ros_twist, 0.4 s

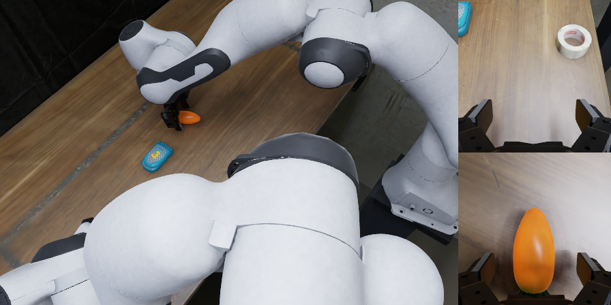R 636 -73 24, -25 -12 -96, -45 89 1, 77. L 436 313 134, 0 -64 -77, -100 -1 1, 76. Camera 110 414 986, 31 -42 -86, -81 -59 0

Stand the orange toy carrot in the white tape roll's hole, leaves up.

right_twist: {linear: {x: 0.001, y: 0.001, z: 0.000}, angular: {x: 0.00, y: 0.00, z: 0.00}}
right_gripper: {position: 0.077}
left_twist: {linear: {x: -0.001, y: 0.001, z: 0.000}, angular: {x: 0.00, y: 0.00, z: 0.00}}
left_gripper: {position: 0.076}
